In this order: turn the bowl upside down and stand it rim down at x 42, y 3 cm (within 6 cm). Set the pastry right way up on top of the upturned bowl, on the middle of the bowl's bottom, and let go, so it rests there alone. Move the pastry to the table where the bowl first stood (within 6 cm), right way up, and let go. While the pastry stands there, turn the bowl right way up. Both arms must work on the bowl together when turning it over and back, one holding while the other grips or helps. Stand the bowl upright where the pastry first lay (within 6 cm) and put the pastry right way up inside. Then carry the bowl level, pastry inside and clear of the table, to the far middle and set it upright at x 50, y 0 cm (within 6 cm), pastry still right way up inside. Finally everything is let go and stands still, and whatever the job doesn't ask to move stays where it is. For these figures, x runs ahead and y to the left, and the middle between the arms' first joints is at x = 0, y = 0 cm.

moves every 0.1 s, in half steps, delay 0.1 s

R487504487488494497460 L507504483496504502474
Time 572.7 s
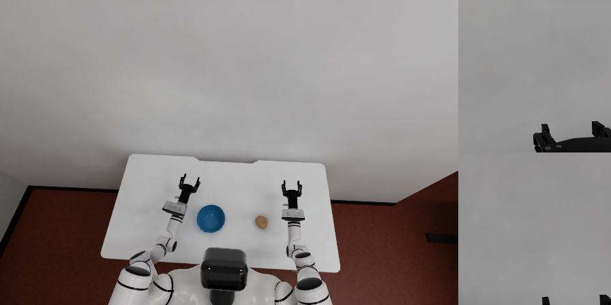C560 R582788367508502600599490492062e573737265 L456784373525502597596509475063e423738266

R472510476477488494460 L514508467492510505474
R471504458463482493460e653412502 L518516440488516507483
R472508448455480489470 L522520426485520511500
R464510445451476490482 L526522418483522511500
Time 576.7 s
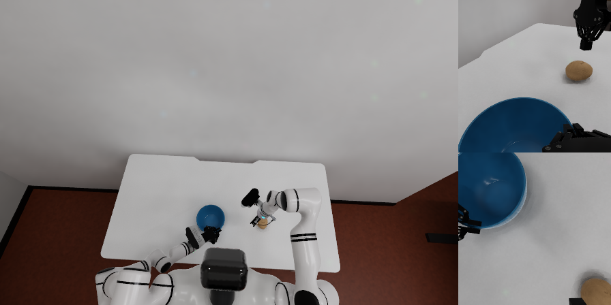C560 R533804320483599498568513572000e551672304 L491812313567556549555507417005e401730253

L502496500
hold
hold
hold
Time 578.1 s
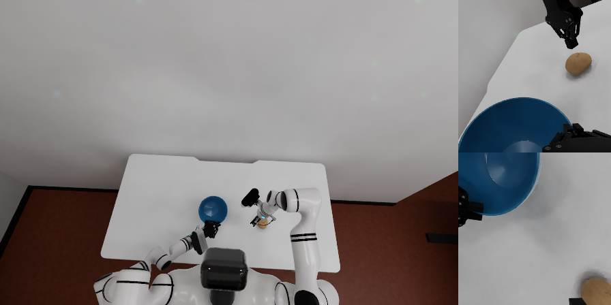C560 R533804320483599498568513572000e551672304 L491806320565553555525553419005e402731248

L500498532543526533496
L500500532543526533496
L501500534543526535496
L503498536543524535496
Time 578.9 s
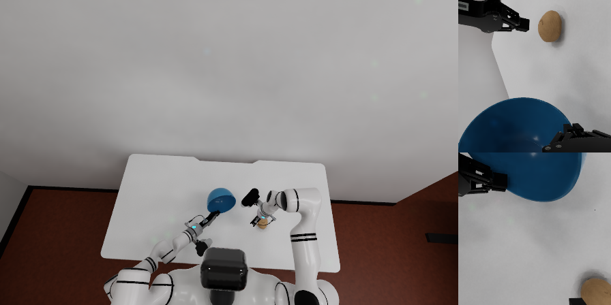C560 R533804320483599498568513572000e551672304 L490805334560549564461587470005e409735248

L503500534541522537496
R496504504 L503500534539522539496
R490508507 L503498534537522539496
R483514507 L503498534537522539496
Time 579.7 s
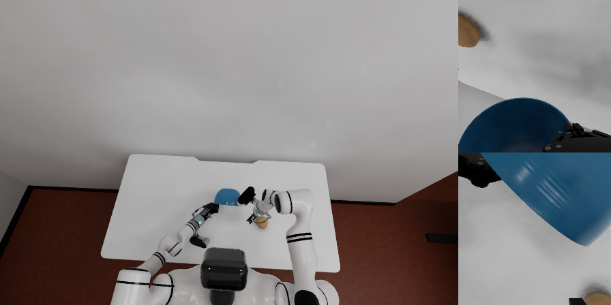C560 R529808324483599499568512572000e547677304 L489806348553544572417544535005e418739251

R479524508 L504514528535520541496
R479524508 L506514526533518540496
R479522508 L506516522529516536496
R482518505 L509512515520512525496
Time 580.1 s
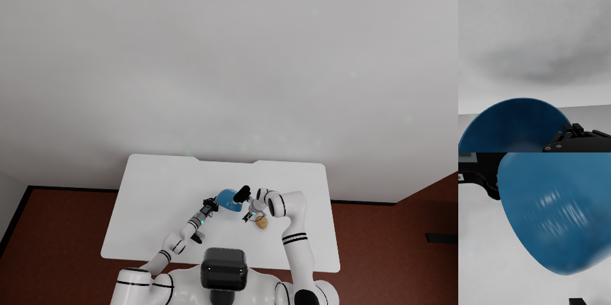C560 R524812327483599499568512572000e543682303 L488809354550542576416505553005e425741253

R486516503 L507508512513508517496
R494510498 L505502508507504510496
R500504496 L504498504
R504502496 L504498500
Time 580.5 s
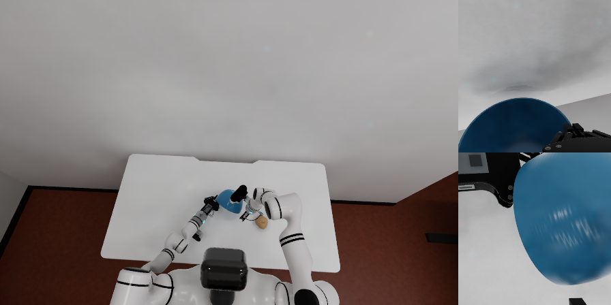C560 R522815328483599499568513572000e541686303 L488810356549541577419491557005e428741255

R504500498 L504498500
R502500498 L504498500
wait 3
R488508507 L502512502498500496496
R475516516 L502524502495498492496
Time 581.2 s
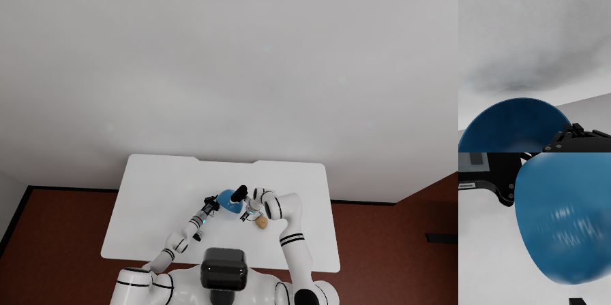C560 R522815328483599498568513572000e541687303 L489810356549541577419491557005e428741255

R471516514 L502520502496500494496
R477514508 L504510500
R484508505 L508502495500500500514
R485504507 L509502491500500500506
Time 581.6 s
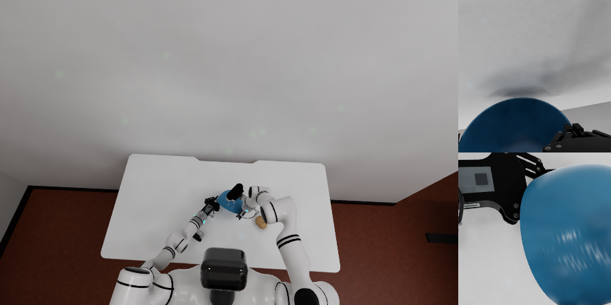C560 R517817331483599498568513572000e539692301 L489814356550541576418495557006e429741258

R490500507 L515500485500500500516e494500498
R492500507 L515500481500500500511e492500495
R493498511504498502500 L512502479499514508518
R495500514506494500500 L506504477502528520512
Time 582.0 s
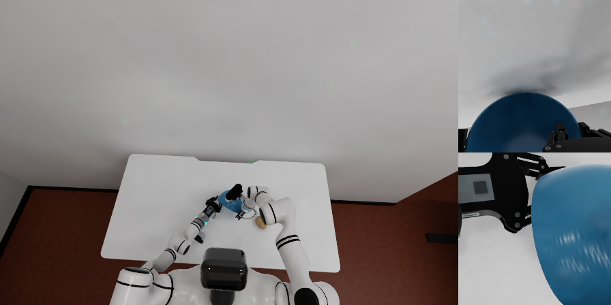C560 R517818330484599497567513573000e538693301 L491813353551542575419493559028e427740259

R493500517508492499500 L499504482502532526508
R493498519510490499500 L491504489504534526500
R494498521512490497500 L491504491504534524500e445464562
R490498521512490497500 L489504491506534524500
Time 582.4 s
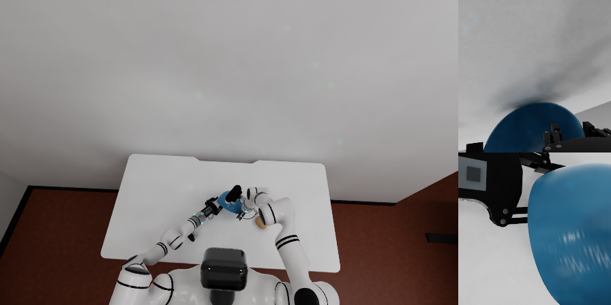C560 R518819331486599499563509577000e537693301 L490815350558549565434482573037e418737264

R492498521512488497500 L489500491506534520500
R494498521514486497500 L491500491508536519500
R492500523516486497500 L491500493512536521500
R489500519516486497500 L491500493512534521500
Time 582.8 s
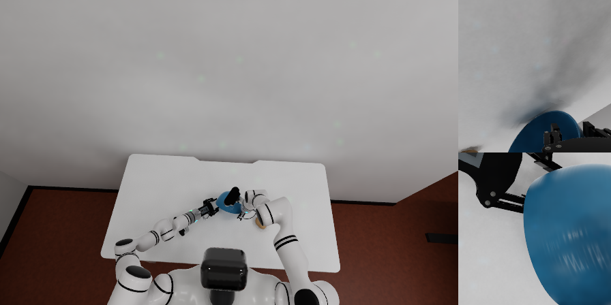C560 R519820333490599505556502583000e535692300 L487816348564557552457470585037e411728277

R489502519518484497500 L491500491512532521500
R489504519520484496500 L491500493514530523500
R489504517520484496500 L493502490514528525500
R489506515520484496500 L493502488514528525500
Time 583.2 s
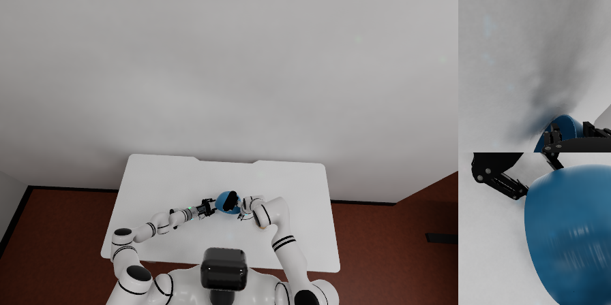C560 R519821335493599515547490588000e532691299 L484817346563564544481458589037e409722284

R489508517524482496500 L493504488514528525500
R489508517528482496500 L493504488512528525500
R489512515530480496500 L495506488512526521500
R489514517534478495500 L497506490513526517500
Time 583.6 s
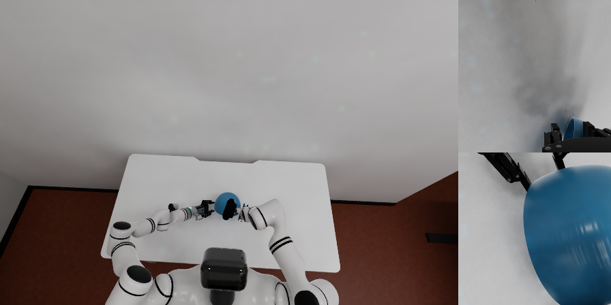C560 R519823338494595531535473590000e528693297 L481819344558572538507449586037e408718288

R489516515536480495500 L501510486513520511493
R489520511534482497500e475560466 L505512486515512507493
R486520507530484498500 L507514485514506503489
R488518503528486500500 L509514485514504501492e499536456
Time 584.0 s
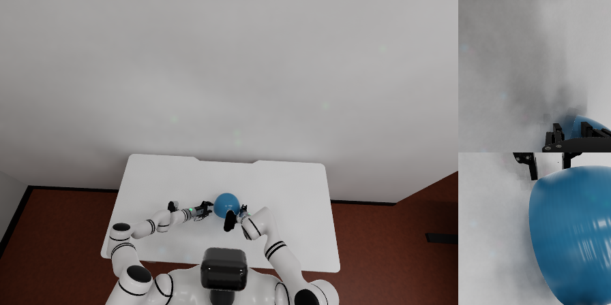C560 R519827341491584554519448583000e526704292 L479822343555573541523440577029e408721284

R490506507528492504500 L511512487516502499487
R493500509528492502500 L515512487516500497491
R491498509526492502500 L515512489516498499488
R492498507524494504500 L517508491518498497493
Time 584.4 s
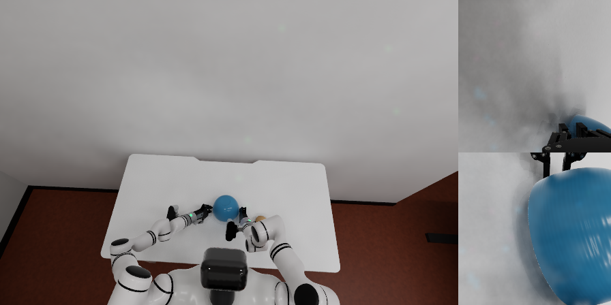C560 R518828343488573567514434574000e534714291 L478824343554569549525432569015e409728274

R492498505522494504500 L519508492518496495488
R492498503520494502500 L521508492516496495492
R500500498510496501500 L517502493508498495500e517512485
R504502496 L510498493e498498506
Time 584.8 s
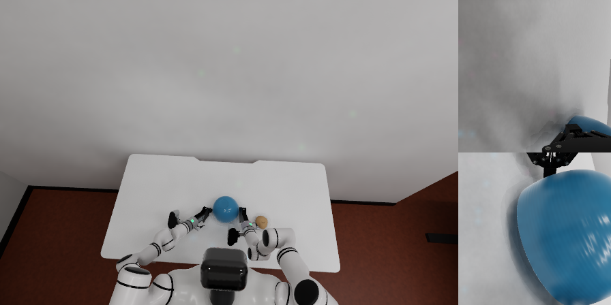C560 R518827345484562577513424564000e544724287 L479827342553562558524424560000e414736264

R502498500e528506500 L500494500
R504498500e532508500 L494494500
R514500501 L492496501
R518500501 L486498499
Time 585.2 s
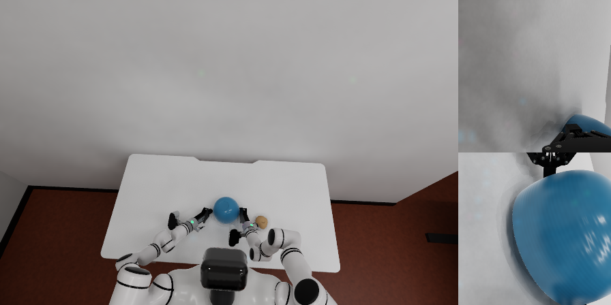C560 R519827344483562577512424564000e549725286 L480826342554561558522423560000e413735264

R510500501 L486502499
Re512504497 L492502501
Re510504497 L496502500
L496502500
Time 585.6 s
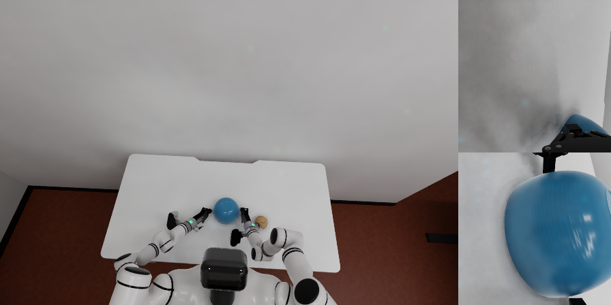C560 R520827344482562577512424564000e551725286 L478826342555561558522423560000e412735264

L496502500
L496502500
hold
hold
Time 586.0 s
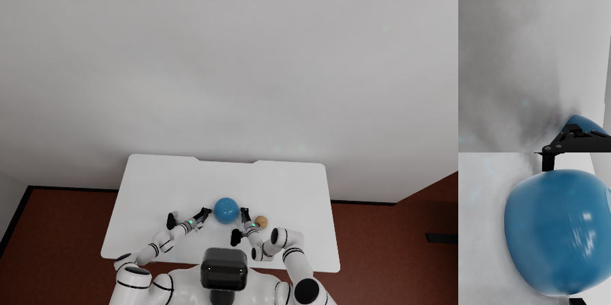C560 R520827344483562577512424564000e551725287 L478826342554561558522423560000e412734264

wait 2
R508492499498502502500 L492496499496500500500
R514482499494504504500 L486490499494498500500
R518456503485512509500 L476476502484496501500
R525434506475520514500 L470468500472494502500
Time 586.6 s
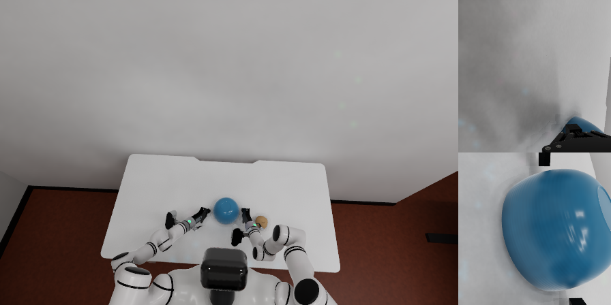C560 R522825343483565574516428567000e554721290 L476825341554564555521426564000e409731267

R533426506471524518540e559392562 L462458505466494507500
R538432499467526519540e568392545 L462452507460494507500
R552458478463528519540 L471446508458494507540
R562476465465528521533 L473440516460494507540
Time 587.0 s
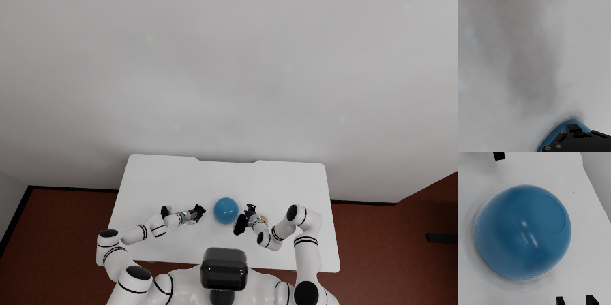C560 R529813339485581557540452578042e566701300 L468817339548581534517453587009e404709288

R568492449463528521520 L489438515464496505540
R544496471479516512509 L498448530484500503534
R544498471479518512500 L510444525482502501521
R548500448467524519500 L500452496464494503510
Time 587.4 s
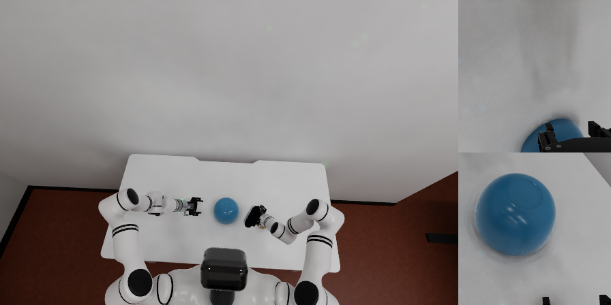C560 R538812332483588544554471579061e578692300 L465809340545587520512472595056e420685309

R568500441463528519500 L502442504462500505500
R557498456471522516500 L510452501470504502500
R544498467479518512500 L504468496478504502500
R523498484488510507500 L504486494488502501500
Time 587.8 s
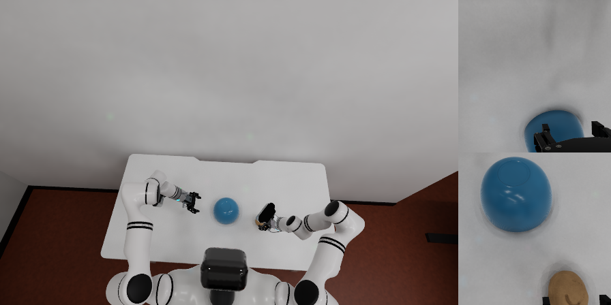C560 R548812322477594527568496573061e588686296 L464799341543590500507497600062e437678312

R510500495 L502498496
L504502494
L500502496
L500502496
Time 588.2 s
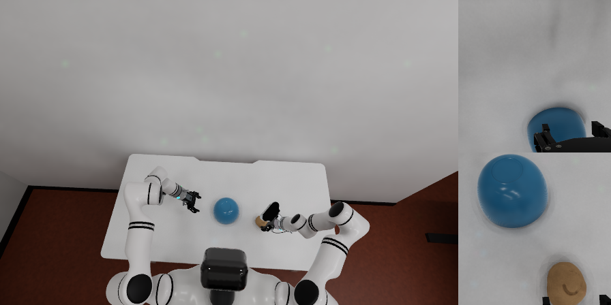C560 R550812321475594524570500571061e590685294 L465798341542591497508500600062e439679312

L500502496
L500502496
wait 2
R494508504
R489518511
R479530516
R475536518
R477536514
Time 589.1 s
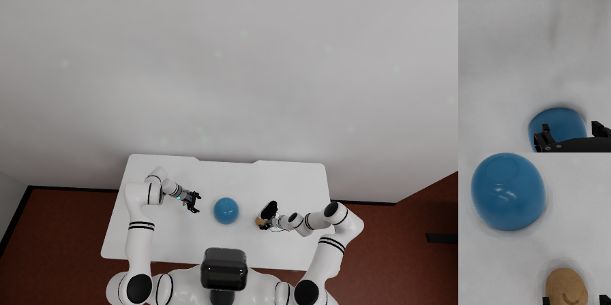C560 R548816324476594524571500571061e587688296 L465798340542591497509500600062e439679312

R481534510
R490532501
R496532494
R496524494
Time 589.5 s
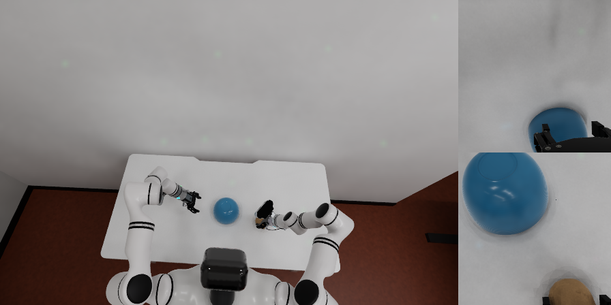C560 R545823326476594524571500571061e584695297 L465798340542591497509500600062e439679312

R494516496
R494508498500498500481
R496504498500498500481
R498502498500500500487
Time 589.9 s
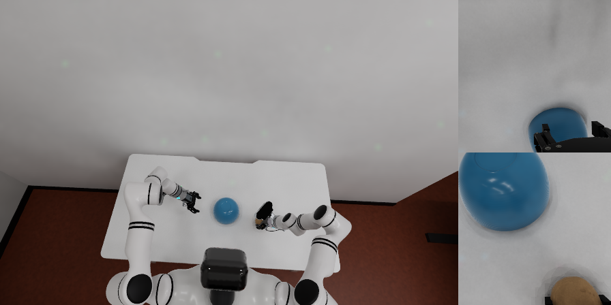C560 R545826326476594524571500571053e583698296 L465798340542591497509500600062e439679312

R498502500500500500492
R498500500500500500492
R498500500500500500492
hold
R498492498
R498484498
R494460504500492500490
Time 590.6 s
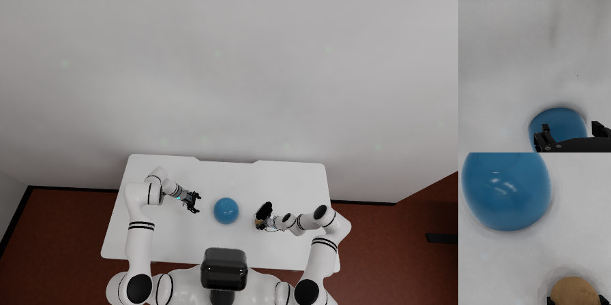C560 R544825325475594524571501571051e583696297 L465798340542591497509500600062e439679312

R491440511502486498490
R479416518502478500490
R473404518502472500490
R460412527504468500490
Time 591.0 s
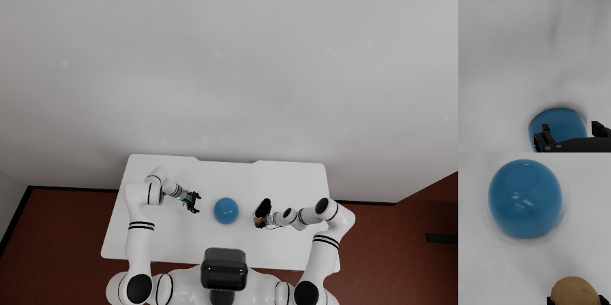C560 R541812325473594520562501579051e580685299 L465798340542591497509500600062e439679312

R444428528502468500490
R422458530502466500490
R407480537502466500490
R398494532500466500490
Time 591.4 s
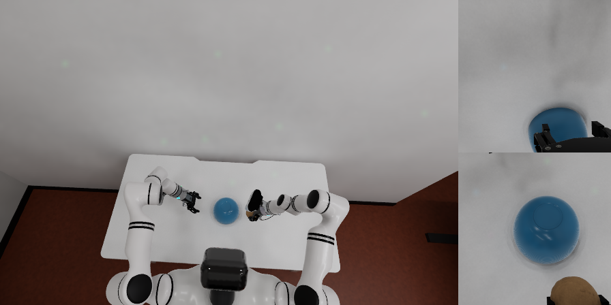C560 R529801331469594515542500591051e570674302 L465798340542591497509500600062e439679312

R396498530500466500490
R396502530500466500490
R398502528500466500490
R417502518500474498490
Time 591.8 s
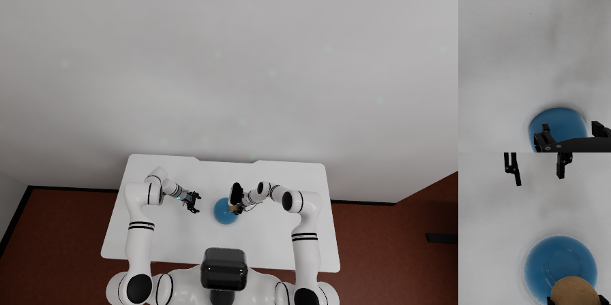C560 R508800339466594507520500598051e553679304 L465798340542591497509500600062e439679312

R437504513500480498490
R468504504500488500490e484532495
R490504499e504516500
R506504496
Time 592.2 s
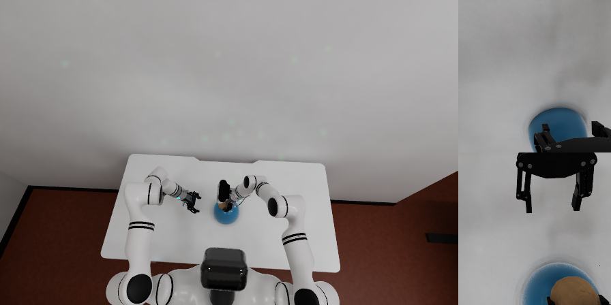C560 R497800341465594504509499600051e544685303 L465798340542591497509500600062e439679312

hold
hold
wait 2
R500508502
R500516500
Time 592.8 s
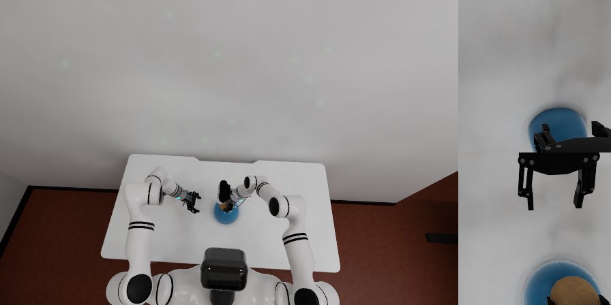C560 R498800341466594504509499600051e545686304 L465798340542591497509500600062e439679312

R500522496
R500526496
R500520498
R502514496
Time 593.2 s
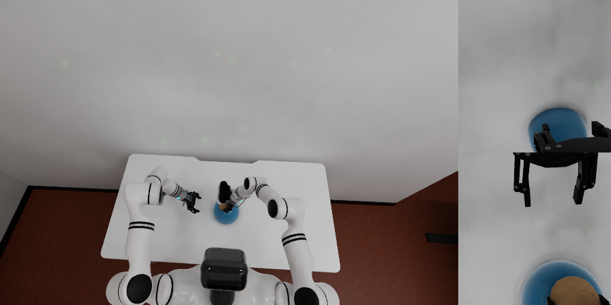C560 R497804341465594504509500600051e545690303 L465798340542591497509500600062e439679312

R502508498498498498514
R504506498500498498512
R502504498500498500509
R502502498
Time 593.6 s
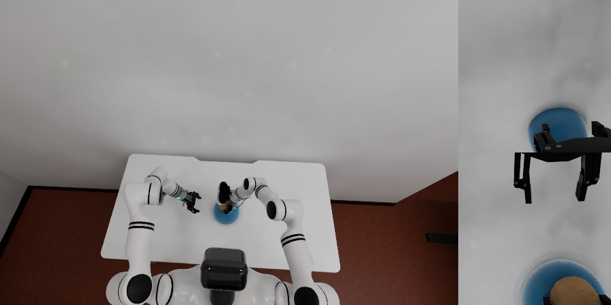C560 R498805341466594503509500600061e544692303 L465798340542591497509500600062e439679312

hold
R500502496
hold
hold
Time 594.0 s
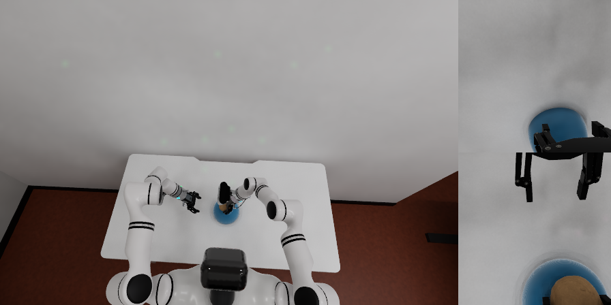C560 R498806341466594503508500600062e544692303 L465798340542591497509500600062e439679312

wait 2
R500496500
R500492500
R498484502
R498478504
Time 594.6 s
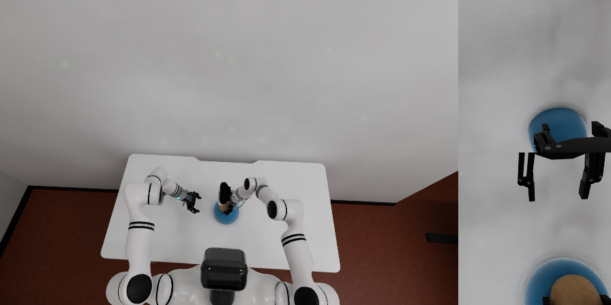C560 R498805340466594502508501600062e545691303 L465798340542591497509500600062e439679312

R498472504
R498466504
R504462506506500500500
R510460505510500499500
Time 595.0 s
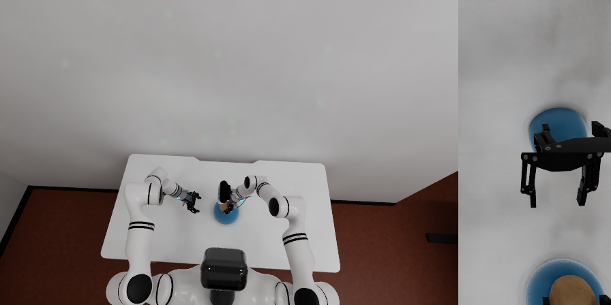C560 R498800340466594503508500600062e546685304 L465798340542591497509500600062e439679312

R527466506518496499500
R541474509526492496500
R555484508532490496500
R561488509536488495500
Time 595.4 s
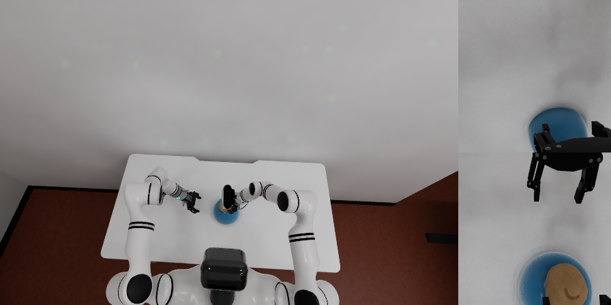C560 R504795340467593514503486599062e551674304 L465798340542591497509500600062e439679312

R565492505536490495500 L520496500
R566494503536490495500 L538492501
R564502501536490497500 L566486503
R564510499536490497500 L581486504
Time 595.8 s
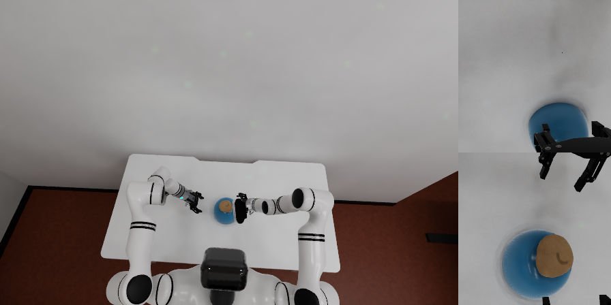C560 R516793341467588536492460591062e561671303 L469797340542591496508500600062e442678312

R562520493534490495500e538552499 L589484503
R560526491534490495500e532566498 L586484501
R547528488532490498500 L587484503
R549530484530490498500 L589484505
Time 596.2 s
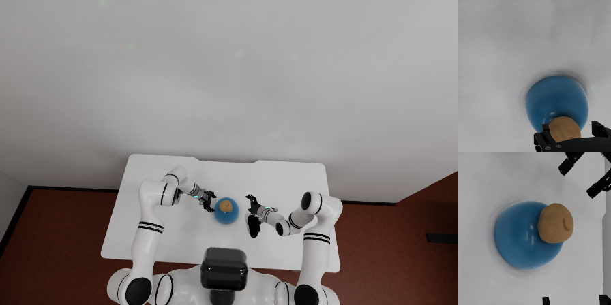C560 R528796341466576555483438576062e570682303 L486794340542591496508501600062e452676311

R539526487524492496500 L573486504
R531522490516496497500 L556488502
R512510495508498499500 L528494502
R506506498 L510496501
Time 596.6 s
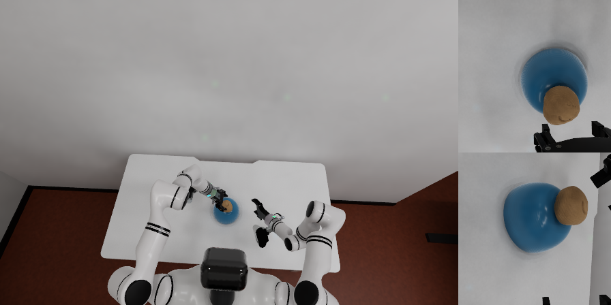C560 R535801339464568564479427565062e576694300 L499792341542591496508500600062e460676309

hold
hold
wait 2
L500508500
L500520500
